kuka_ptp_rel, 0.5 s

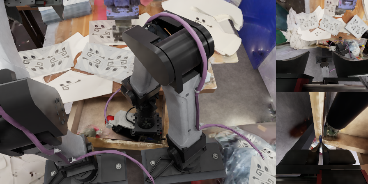R joints 30 109 26 -20 -8 -53, 106 -80 -42, -26 1 -97, 96 -14 -26, 8. L joints 10 86 111 -87 6 9, 277 176 371, 48 -1 -88, 0 -100 1, 87. Camera -116 3 699, 48 -5 -87, -10 -99 0

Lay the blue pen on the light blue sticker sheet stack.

R: PTP_REL {A1 0.00, A2 -0.22, A3 -0.20, A4 -0.02, A5 -0.02, A6 -0.09}
R: GRIP(0.0)
